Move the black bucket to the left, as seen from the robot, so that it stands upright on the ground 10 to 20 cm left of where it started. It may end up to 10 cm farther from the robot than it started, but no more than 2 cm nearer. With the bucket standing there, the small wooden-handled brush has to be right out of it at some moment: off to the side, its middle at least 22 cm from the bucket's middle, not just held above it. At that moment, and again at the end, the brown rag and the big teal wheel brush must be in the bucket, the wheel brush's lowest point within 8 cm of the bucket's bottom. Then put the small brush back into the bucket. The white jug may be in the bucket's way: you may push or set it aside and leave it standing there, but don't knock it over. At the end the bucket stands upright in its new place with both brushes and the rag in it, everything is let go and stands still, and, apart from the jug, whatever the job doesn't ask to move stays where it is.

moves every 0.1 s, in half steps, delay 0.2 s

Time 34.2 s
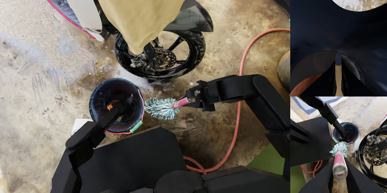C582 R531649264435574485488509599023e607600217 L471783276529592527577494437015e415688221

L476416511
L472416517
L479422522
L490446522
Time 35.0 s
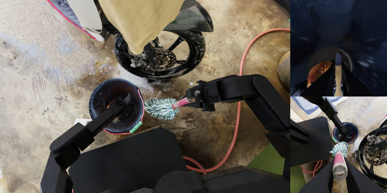C582 R531649264435574485488509599023e607600217 L469767275530592526577493436014e401686219

L487486516
L491492511
hold
hold
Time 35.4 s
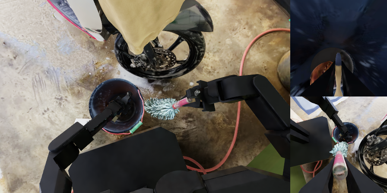C582 R531649264435574485488509599023e607600217 L467765277530592527577493437014e400685219

hold
L497468498
L493438496
L491396496
L491372496
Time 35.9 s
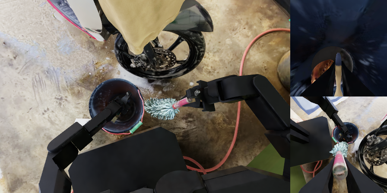C582 R531649264435574485488509599023e607600217 L466761276528592526578493438014e396684219

L497360493503504495490
L501360491503504495490e455476492
L493376486506506494490e457480486
L480396482508506495490
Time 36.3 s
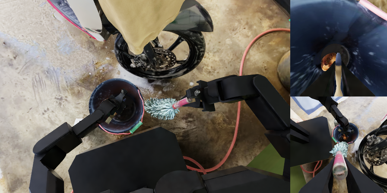C582 R531649264435574485488509599023e607600217 L462736274528593524578492438014e385678218

R476504482501510503490 L453432474507528500490
R453510467502522508490 L440454471511552498490
R429516425500524507490 L415484466511556502490
R414520405499530509490 L404502461509554504490
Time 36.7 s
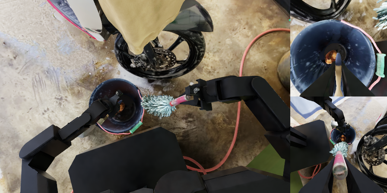C582 R525650265428569498504507600023e607597214 L454719268538590522558495419014e372669213

R413538403498528511490 L409512457507554504490e439452462
R415550406497524512490 L406516460507554504490e451456468
R431570431498508511490 L404514468508552503490
R435584446498490511490 L398510469508552505490
